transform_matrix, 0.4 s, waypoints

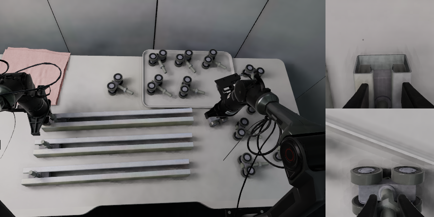R 370 -264 62, 12 4 -99, 36 -93 0, 18. L 353 335 54, -1 0 -100, 100 5 -1, 30. Camera 28 22 843, 42 -9 -90, -3 -100 9
right matrix: 0.924 0.362 0.121 0.370 0.359 -0.932 0.044 -0.264 0.128 0.003 -0.992 0.062; gripper: 0.018
left matrix: -0.049 0.999 -0.006 0.353 0.999 0.049 -0.001 0.335 -0.001 -0.006 -1.000 0.054; gripper: 0.030

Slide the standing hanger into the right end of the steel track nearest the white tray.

right matrix: 0.970 0.213 0.116 0.365 0.210 -0.977 0.031 -0.258 0.120 -0.006 -0.993 0.096; gripper: 0.000
left matrix: -0.049 0.998 -0.026 0.349 0.999 0.049 -0.001 0.335 0.001 -0.026 -1.000 0.040
